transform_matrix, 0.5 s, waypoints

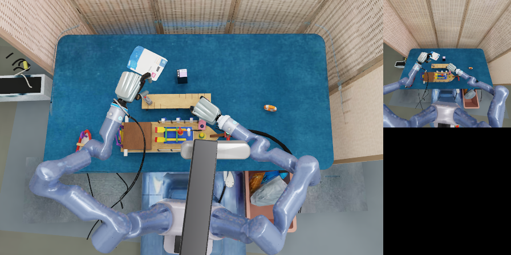R 455 -18 170, 11 16 -98, 31 93 18, 24, tips -33 85 129, -31 132 131, -28 83 92, -42 84 79, -72 98 93. L 501 197 331, 19 -65 -74, 87 -23 43, 30, tips 17 80 124, 15 133 126, 15 85 84, 29 85 71, 58 99 87. Camera 167 9 1422, 17 1 -99, 6 -100 0
right matrix: -0.944 0.311 0.108 0.455 0.325 0.933 0.156 -0.018 -0.052 0.183 -0.982 0.170; gripper: 0.024; thumb: -0.033 0.085 0.129; index: -0.031 0.132 0.131; middle: -0.028 0.083 0.092; ring: -0.042 0.084 0.079; little: -0.072 0.098 0.093
left matrix: 0.449 0.873 0.187 0.501 0.726 -0.235 -0.647 0.197 -0.521 0.427 -0.739 0.331; gripper: 0.030; thumb: 0.017 0.080 0.124; index: 0.015 0.133 0.126; middle: 0.015 0.085 0.084; ring: 0.029 0.085 0.071; little: 0.058 0.099 0.087

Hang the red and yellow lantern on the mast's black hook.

right matrix: -0.633 0.762 0.136 0.418 0.768 0.598 0.228 -0.020 0.092 0.249 -0.964 0.257; gripper: 0.029; thumb: -0.032 0.086 0.129; index: -0.031 0.131 0.131; little: -0.072 0.097 0.093
left matrix: 0.451 0.873 0.187 0.501 0.725 -0.237 -0.647 0.197 -0.520 0.427 -0.739 0.331; gripper: 0.034; index: 0.014 0.133 0.126
